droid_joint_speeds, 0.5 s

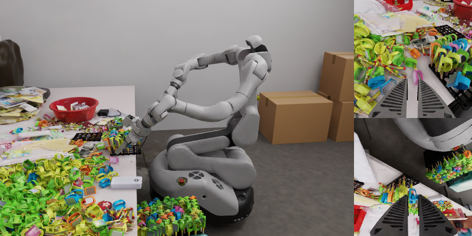R joints -19 -56 -77 -122 -94 39 18, 300 46 154, 49 59 -64, -77 64 0, 26. L joints 48 28 7 -73 10 56 -52, 482 316 86, 61 -29 -74, -43 -90 0, 26. Base. Camera 258 1865 829, -5 -94 -34, -100 5 0

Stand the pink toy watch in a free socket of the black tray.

[0.00, 0.00, 0.00, 0.00, 0.00, 0.00, 0.00, 0.78, 0.03, -0.11, -0.06, -0.07, 0.00, 0.12, 0.17, 0.78, 0.000, 0.000, 0.000]
